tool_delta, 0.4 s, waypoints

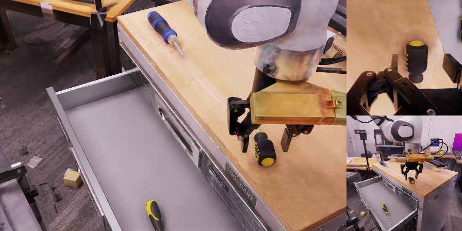R 152 506 469, -2 100 -1, -100 -2 -4, 65. Camera 539, 0 68 73, 100 0 0

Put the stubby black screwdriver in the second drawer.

R498490519502499499459
